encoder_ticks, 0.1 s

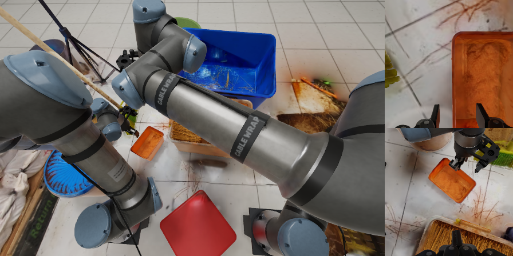R joints -34 -109 -80 -74 99 -48, 446 187 516, -6 20 -98, 97 25 0, 0. L joints -56 -116 -133 -25 82 59, 437 392 162, 2 -15 -99, -43 -89 13, 47. Camera 71 -3 1015, 44 5 -89, 6 -100 -3
1661,809,1140,1208,3175,1497,0,1407,723,539,1767,2985,2720,47

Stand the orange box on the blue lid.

1661,809,1140,1208,3175,1497,0,1400,680,534,1821,2988,2713,45
